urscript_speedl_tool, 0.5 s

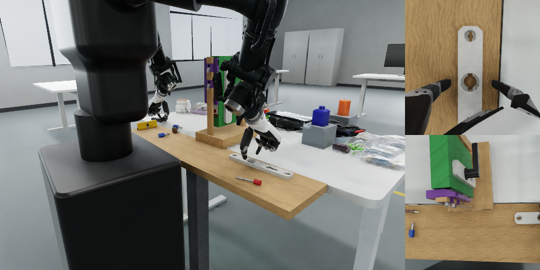R 154 310 779, -21 96 19, 73 2 68, 55, tips -2 98 205, -4 173 214, -13 120 143, -34 125 145, -52 130 146. L -215 332 1358, 25 95 17, -72 6 69, 23, tips 11 114 205, 12 158 210, 20 120 144, 41 126 145, 59 131 145. Camera 348, 0 30 95, 100 1 0

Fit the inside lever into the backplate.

speedl(in_tool([-0.003, -0.001, 0.001, 0.00, -0.02, -0.01]), a=5) # right
rq_move(110) # right
set_thumb([0.000, 0.000, 0.000]) # right
set_index([0.000, 0.000, 0.000]) # right
set_middle([0.000, 0.000, 0.000]) # right
set_ring([0.000, 0.000, 0.000]) # right
set_little([0.000, 0.000, 0.000]) # right
speedl(in_tool([0.000, 0.000, 0.000, 0.00, 0.00, 0.00]), a=5) # left
rq_move(255) # left
set_thumb([0.000, 0.000, 0.000]) # left
set_index([0.000, 0.000, 0.000]) # left
set_middle([0.000, 0.000, 0.000]) # left
set_ring([0.000, 0.000, 0.000]) # left
set_little([0.000, 0.000, 0.000]) # left
